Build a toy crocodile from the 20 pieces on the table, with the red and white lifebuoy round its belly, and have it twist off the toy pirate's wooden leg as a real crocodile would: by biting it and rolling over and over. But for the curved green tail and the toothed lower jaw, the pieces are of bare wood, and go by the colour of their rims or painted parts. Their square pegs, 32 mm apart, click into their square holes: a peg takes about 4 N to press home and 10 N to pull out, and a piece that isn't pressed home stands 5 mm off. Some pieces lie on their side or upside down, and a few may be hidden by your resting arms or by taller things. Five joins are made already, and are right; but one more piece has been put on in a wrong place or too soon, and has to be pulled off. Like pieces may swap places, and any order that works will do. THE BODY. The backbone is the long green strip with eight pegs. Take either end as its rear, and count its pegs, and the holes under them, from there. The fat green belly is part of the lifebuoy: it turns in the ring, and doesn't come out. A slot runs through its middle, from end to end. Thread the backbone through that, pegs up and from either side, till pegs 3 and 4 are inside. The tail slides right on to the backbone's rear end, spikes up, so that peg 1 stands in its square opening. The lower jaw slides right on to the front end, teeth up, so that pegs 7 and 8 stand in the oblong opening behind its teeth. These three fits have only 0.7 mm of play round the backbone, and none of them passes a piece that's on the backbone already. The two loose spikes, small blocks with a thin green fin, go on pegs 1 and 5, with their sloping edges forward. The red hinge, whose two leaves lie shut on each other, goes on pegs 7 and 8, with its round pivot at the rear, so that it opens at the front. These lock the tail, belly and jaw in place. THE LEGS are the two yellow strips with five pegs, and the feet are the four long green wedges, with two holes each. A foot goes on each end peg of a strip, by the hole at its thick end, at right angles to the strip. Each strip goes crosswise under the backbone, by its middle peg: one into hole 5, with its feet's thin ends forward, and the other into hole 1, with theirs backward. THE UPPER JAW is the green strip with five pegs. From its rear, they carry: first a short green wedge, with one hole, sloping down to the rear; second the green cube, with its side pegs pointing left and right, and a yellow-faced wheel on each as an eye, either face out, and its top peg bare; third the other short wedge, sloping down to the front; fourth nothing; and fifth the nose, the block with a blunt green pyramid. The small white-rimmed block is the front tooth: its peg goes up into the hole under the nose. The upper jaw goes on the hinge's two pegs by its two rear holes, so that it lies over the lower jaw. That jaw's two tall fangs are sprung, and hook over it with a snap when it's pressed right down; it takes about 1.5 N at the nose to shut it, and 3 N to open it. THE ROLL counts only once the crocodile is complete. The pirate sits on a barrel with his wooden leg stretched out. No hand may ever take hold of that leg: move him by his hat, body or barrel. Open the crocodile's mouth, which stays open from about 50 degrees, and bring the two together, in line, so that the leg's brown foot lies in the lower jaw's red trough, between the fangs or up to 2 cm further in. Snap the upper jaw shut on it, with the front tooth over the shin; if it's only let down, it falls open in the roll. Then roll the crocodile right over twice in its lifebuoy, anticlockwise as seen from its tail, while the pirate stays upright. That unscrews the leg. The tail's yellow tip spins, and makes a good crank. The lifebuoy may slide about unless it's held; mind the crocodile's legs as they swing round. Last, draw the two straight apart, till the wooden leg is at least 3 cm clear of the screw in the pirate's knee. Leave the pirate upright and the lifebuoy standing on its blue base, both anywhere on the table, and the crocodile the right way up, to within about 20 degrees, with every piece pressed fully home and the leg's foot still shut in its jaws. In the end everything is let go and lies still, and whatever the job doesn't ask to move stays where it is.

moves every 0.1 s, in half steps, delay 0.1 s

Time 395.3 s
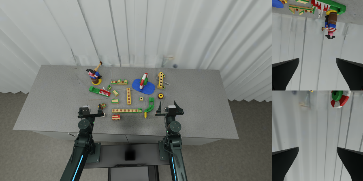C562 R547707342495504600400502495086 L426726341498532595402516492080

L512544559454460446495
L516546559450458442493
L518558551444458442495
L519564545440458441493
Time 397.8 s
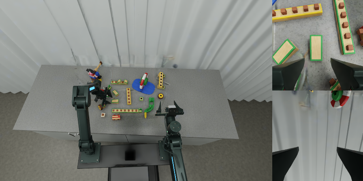C562 R547707342495504600400502495086 L444775372550587495491499400058

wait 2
L514506501
L526510504
L522508504
L516512503
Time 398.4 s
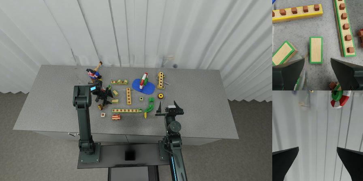C562 R547707342495504600400502495086 L446776372550587494491498400058

L510516503
L512518501
L512516499
L510514501
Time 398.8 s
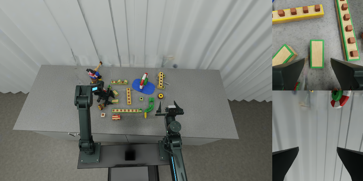C562 R547707342495504600400502495086 L448779372550587494491499400058

L508516501
L510516499
L508512501
L506508500
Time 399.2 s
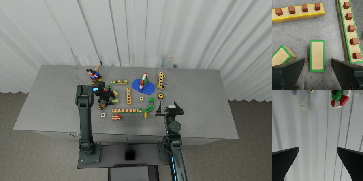C562 R547707342495504600400502495086 L450781372550587494491499400058

L504504498500500500460
L502502500500500500460
L502502500500500500470
L502502500500500500485
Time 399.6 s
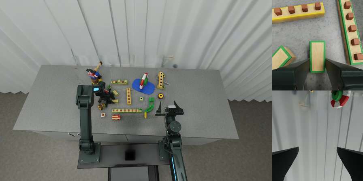C562 R547707342495504600400502495086 L450782372550587494491498400031

L502502498500500500485
L502500500502500500485
L502500500
hold
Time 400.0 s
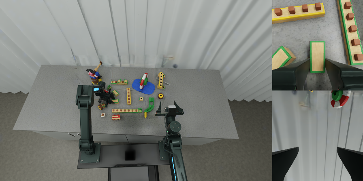C562 R547707342495504600400502495086 L450782372550586495491499400031

hold
hold
hold
L500492498
L500486500
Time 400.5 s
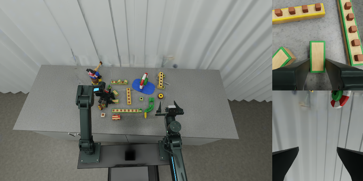C562 R547707342495504600400502495086 L451782372550587495491499400031

L506462500
L514442499500496498490
L540444497500490498490
L561458492498486498490
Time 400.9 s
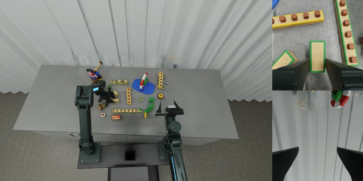C562 R547707342495504600400502495086 L453774372549587497494500400031

L557476494498488498490
L558480498500486498490
L556484500500484500490
L560484498500484500490
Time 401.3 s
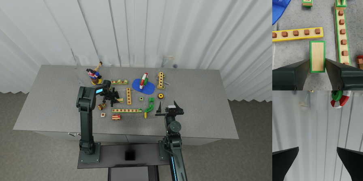C562 R547707342495504600400502495086 L465771369549587499501498400031

L544486501502488498490
L532496504502490498490
L526504506502492498490
L528506502
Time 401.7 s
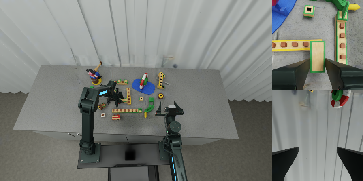C562 R547707342495504600400502495086 L472770369549587502506498400031

L524506500500496498490
L516506501
L514506503500496500490
L512504503
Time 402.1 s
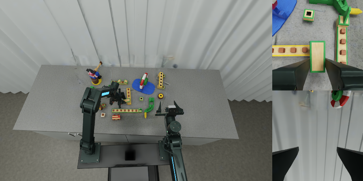C562 R547707342495504600400502495086 L476771368549587502507498400031

L506508502
L502512504
L500514504
L500508504
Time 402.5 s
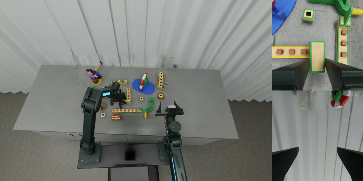C562 R547707342495504600400502495086 L477773368549587502508498400031

L500502504
hold
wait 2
L498504504502498498490
L494508504
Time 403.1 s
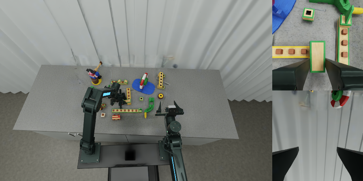C562 R547707342495504600400502495086 L477773368549587503508498400031

L494508504
L498506504
L500504502
hold
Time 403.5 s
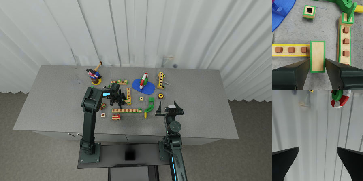C562 R547707342495504600400502495086 L476775368549587503509499400031

L502504502
L500506502
L500508500
L500508500
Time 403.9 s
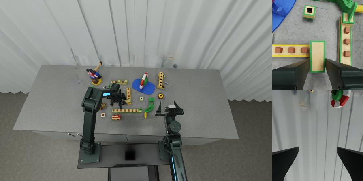C562 R547707342495504600400502495086 L477775369550586504509499400031

L498506500
hold
hold
hold
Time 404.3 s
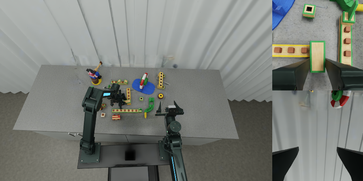C562 R547707342495504600400502495086 L476776368550587503509499400031

L496506500500500502490
L494512498502500504490
L492518495500500506490
L490520493500500506490
L490520493498500506490
L489522491497498508490
